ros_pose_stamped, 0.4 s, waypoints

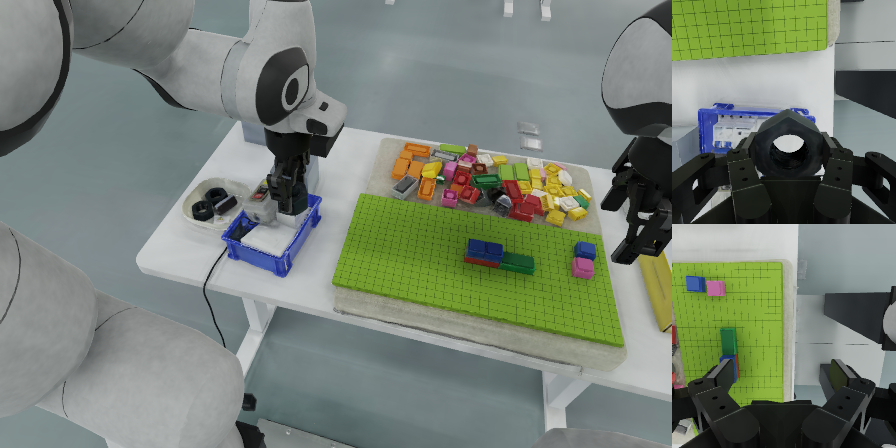R 332 -247 267, 1 1 -100, -100 -1 -1, 85. L 403 225 148, -4 2 -100, -100 4 4, 52. Camera -115 2 679, 65 18 -74, 26 -96 0
right_pose: {position: {x: 0.3324, y: -0.2470, z: 0.2672}, orientation: {x: -0.710, y: 0.704, z: -0.002, w: 0.008}}
right_gripper: {position: 0.0849}
left_pose: {position: {x: 0.4035, y: 0.2248, z: 0.1485}, orientation: {x: 0.691, y: -0.722, z: -0.019, w: 0.008}}
left_gripper: {position: 0.0515}

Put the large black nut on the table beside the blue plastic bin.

left_pose: {position: {x: 0.3781, y: 0.1846, z: 0.0848}, orientation: {x: 0.701, y: -0.713, z: -0.004, w: -0.001}}
left_gripper: {position: 0.0117}
